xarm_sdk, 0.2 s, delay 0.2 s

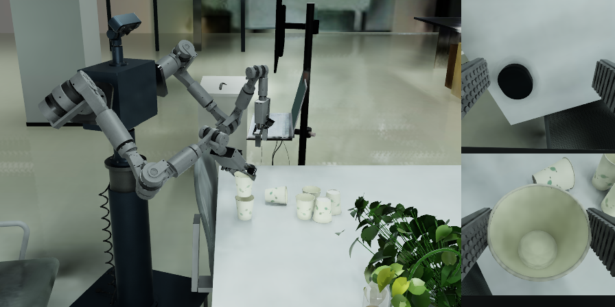R 429 51 171, 19 69 -70, 97 -23 3, 71. L 379 429 170, -1 0 -100, -3 -100 0, 81. Camera 980 -1613 899, -32 88 -34, 94 34 0
right.set_servo_cartesian([429.3, 50.5, 171.0, 177.5, -45.4, 78.2])
right.set_gripper_position(752)
left.set_servo_cartesian([378.8, 429.3, 169.5, 179.9, 0.5, -1.5])
left.set_gripper_position(850)

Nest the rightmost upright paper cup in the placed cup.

right.set_servo_cartesian([429.7, 50.9, 160.1, 177.3, -45.7, 78.1])
right.set_gripper_position(749)
